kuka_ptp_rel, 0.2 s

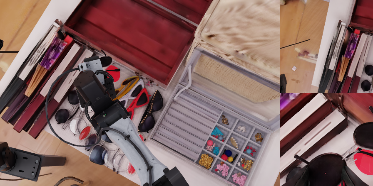R joints 50 117 84 -16 5 18, 309 138 90, 44 50 -75, 63 -76 -14, 38. L joints 12 76 99 -83 7 11, 272 372 317, 51 5 -86, 10 -100 0, 98. Camera 139 -82 1093, 18 7 -98, 35 -94 0

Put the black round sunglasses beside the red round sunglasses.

R: PTP_REL {A1 -0.04, A2 0.90, A3 0.58, A4 0.23, A5 -0.31, A6 -0.05}
R: GRIP(33.7)
